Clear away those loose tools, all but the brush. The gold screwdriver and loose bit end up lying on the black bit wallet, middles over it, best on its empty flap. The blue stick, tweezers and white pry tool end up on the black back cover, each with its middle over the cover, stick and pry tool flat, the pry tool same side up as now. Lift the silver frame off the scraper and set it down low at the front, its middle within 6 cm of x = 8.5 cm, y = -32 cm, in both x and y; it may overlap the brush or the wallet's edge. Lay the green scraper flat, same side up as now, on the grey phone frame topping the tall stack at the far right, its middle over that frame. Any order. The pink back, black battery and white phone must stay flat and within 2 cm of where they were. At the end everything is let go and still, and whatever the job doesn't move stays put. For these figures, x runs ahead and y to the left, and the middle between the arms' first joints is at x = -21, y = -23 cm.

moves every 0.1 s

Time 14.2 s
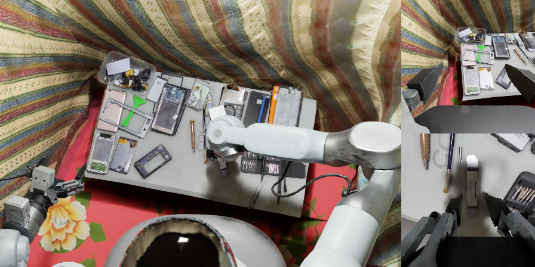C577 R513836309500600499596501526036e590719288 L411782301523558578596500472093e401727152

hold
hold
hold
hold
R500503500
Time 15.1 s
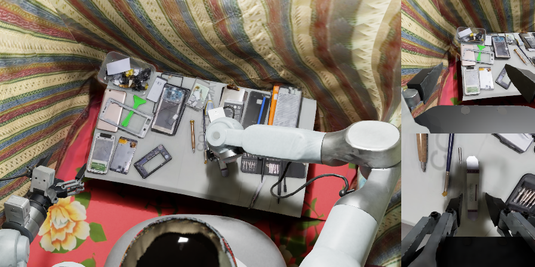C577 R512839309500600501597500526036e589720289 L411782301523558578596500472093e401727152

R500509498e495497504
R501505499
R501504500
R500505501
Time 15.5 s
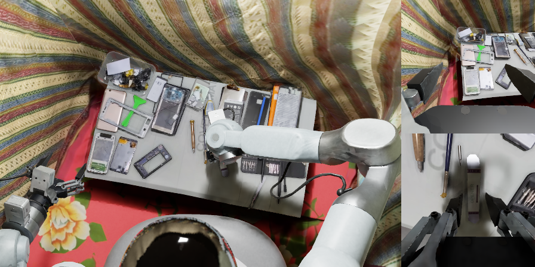C577 R512841309500600501597500525036e588719290 L411782301523558578596500472093e401727152

R500506500
R500506499
R500506498
R500500500
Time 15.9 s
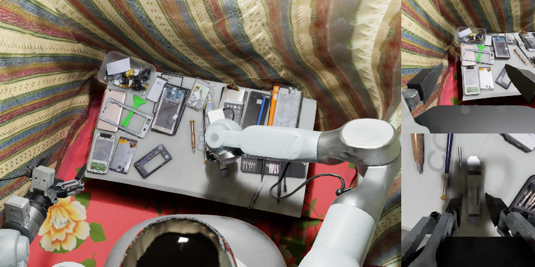C577 R512842309500600501597500525036e587720290 L411782301523558578596500472093e401727152

R500500500
hold
hold
R500502500500500500464
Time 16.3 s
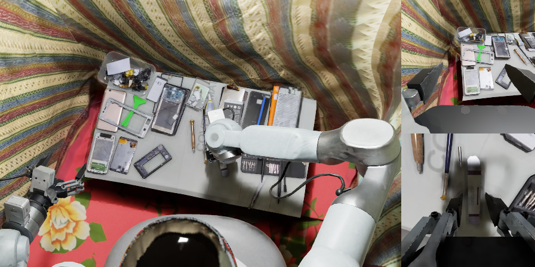C577 R512842309500600501597500525036e587720290 L411782301523558578596500472093e401727152

R500502500500500500464
R500502499500500500475
R500502499500500500481
R500495499500500500481
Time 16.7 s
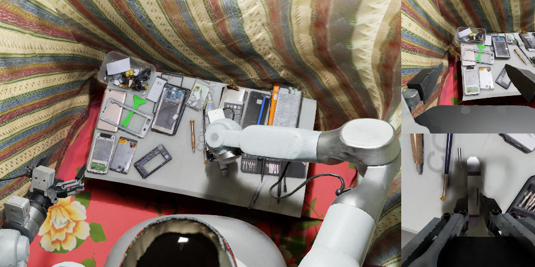C577 R512842309500600501597500525019e587719290 L411782301523558578596500472093e401727152

R500488499500500500481
R499474500
R499464501
R498476501
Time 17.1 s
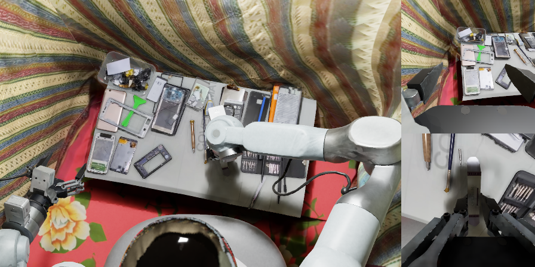C577 R512834309501600501597499525019e589715290 L411782301523558578596500472093e401727152

R498492501
hold
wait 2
R506493508500503500490
R511486516500506500490
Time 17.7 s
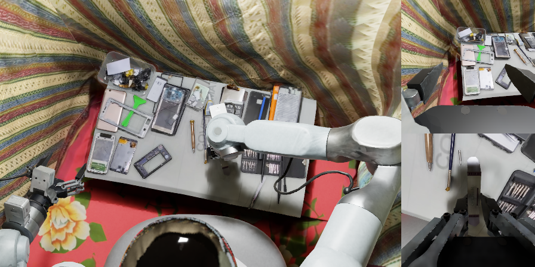C577 R513830310500600500597500523019e591714290 L411782301523558578596500472093e401727152

R516487528501510500490
R519493533501512500490
R520497531500511500490
R519498531500511500490
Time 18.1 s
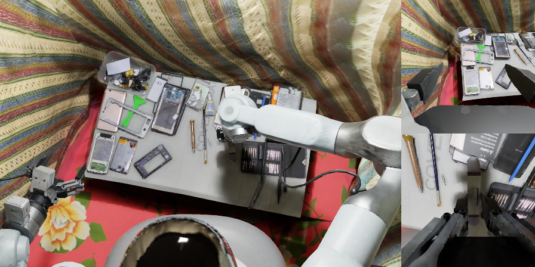C577 R519828320500600500600500510019e594711289 L411782301523558578596500472093e401727152

R520499533501512500490
R520499532501511500490e505506495
R521501532500511500490e504509495
R520504531500512500490
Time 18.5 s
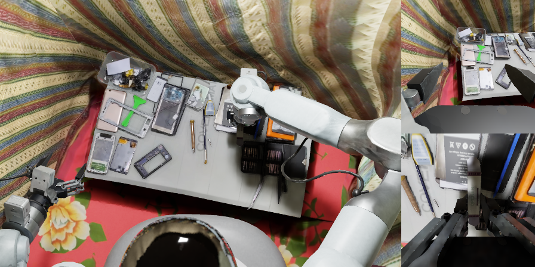C577 R528828333500600500600500492019e595713287 L411782301523558578596500472093e401727152

R521505529500512500490
R518511527500512500490
R516517525500511500490
R511515517500508500490e495518497
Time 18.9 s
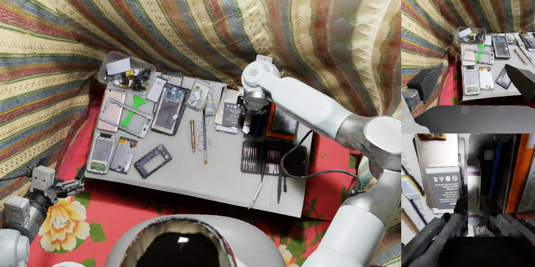C577 R535832343500600500597500477019e593716288 L411782301523558578596500472093e401727152

R507516509500504500490e496520495
R501518504
R501516503
R501512503
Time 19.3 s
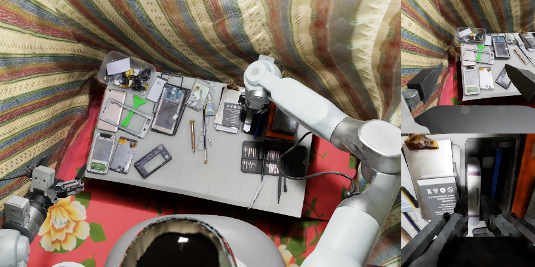C577 R536838345499600500597501475019e592721287 L411782301523558578596500472093e401727152

R501512501
R501509499e498509497
R500504499500501500514e500507497
R499500500500501500509
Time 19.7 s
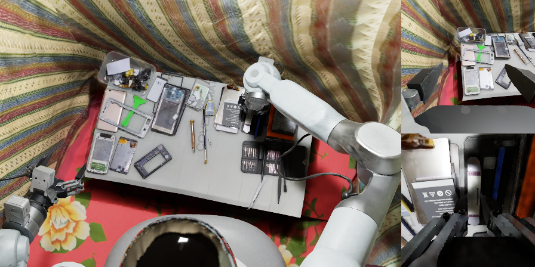C577 R536841345500600500597500475023e591723286 L411782301523558578596500472093e401727152

R501500501500500500506
R500500500
hold
hold
R500492500
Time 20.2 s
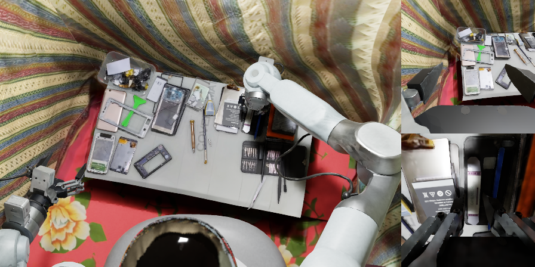C577 R536841345500600500597500475027e591723286 L411782301523558578596500472093e401727152

R500484500
R499487502
R498494502
hold
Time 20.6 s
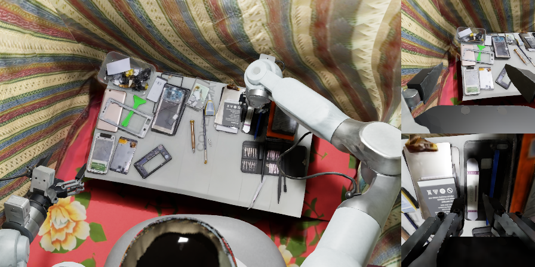C577 R537837346500600500597500475027e592721286 L411782301523558578596500472093e401727152

hold
R496489498
R492479496500498500500
R479480495501495500500
R468486491500494500500
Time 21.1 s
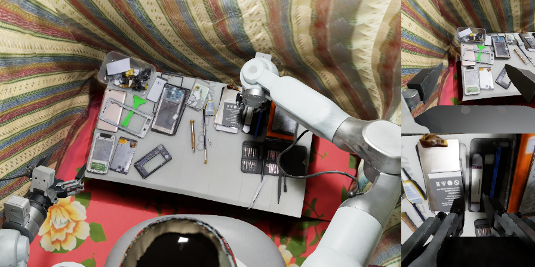C577 R532831344501600500598499478027e592720287 L411782301523558578596500472093e401727152

R468491488500494501500e491508502
R469495489500494501500e491511501
R467499486500494501500
R464499487500493501500
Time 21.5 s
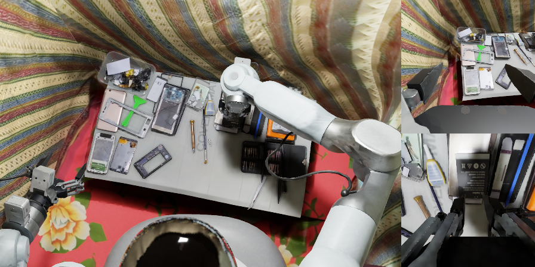C577 R521829340500600500599500485027e588722288 L411782301523558578596500472093e401727152

R465499487500493500500
R466501486500494500500
R467501485499494500500
R468502486499493500500
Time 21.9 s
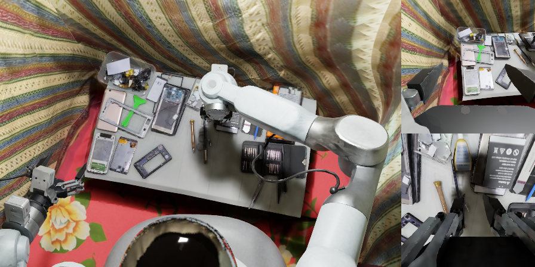C577 R508829335500600500600500493027e581724291 L411782301523558578596500472093e401727152

R468503487500494500500
R472504488500495500500
R482503492500496500500
R488507495
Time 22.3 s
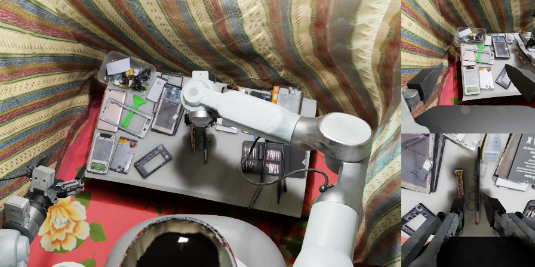C577 R496830331499600500600501501027e574726294 L411782301523558578596500472093e401727152

R490511496500498499500
R490511494
R492509496
R494507498500499500500
